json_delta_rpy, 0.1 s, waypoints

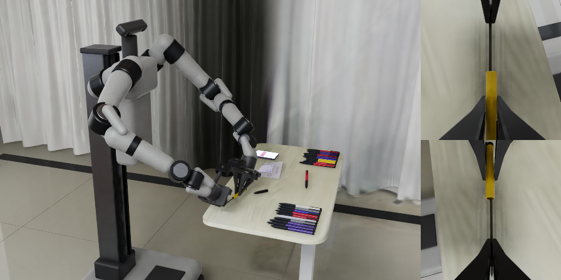R 443 -204 35, 17 72 -68, 97 -24 0, 2. L 464 -111 32, -14 -54 -83, -97 23 1, 11. Camera 936 -1643 817, -33 88 -34, 94 35 0

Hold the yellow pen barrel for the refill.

{"right": {"position": {"x": 2.7, "y": 14.7, "z": 0.9}, "rotation": {"roll": -0.4, "pitch": -0.2, "yaw": 0.2}, "grip": 0.00}, "left": {"position": {"x": 0.4, "y": 0.2, "z": 0.5}, "rotation": {"roll": -0.1, "pitch": -0.2, "yaw": -0.2}, "grip": 0.00}}
